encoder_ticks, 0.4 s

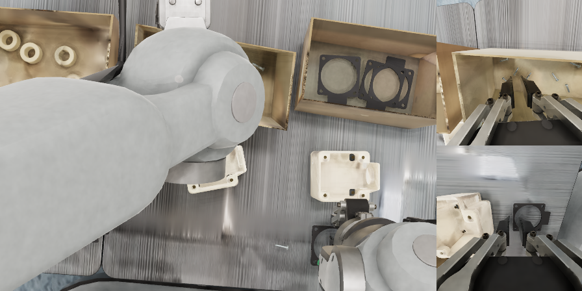R joints -58 69 -23 64 136 30 44, 230 -156 13, -1 0 -100, -100 -6 1, 17. L joints 28 -85 60 -41 -105 15 -46, 402 69 38, 16 14 -98, 8 -99 -12, 14. Camera 308 5 688, 2 0 -100, 11 -99 0
1393,2831,1783,2776,3590,2391,2545,17,2369,1078,2733,1585,854,2219,1530,14

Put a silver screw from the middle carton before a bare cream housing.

1373,2801,1800,2865,3531,2389,2611,13,2369,1077,2734,1587,856,2220,1531,15
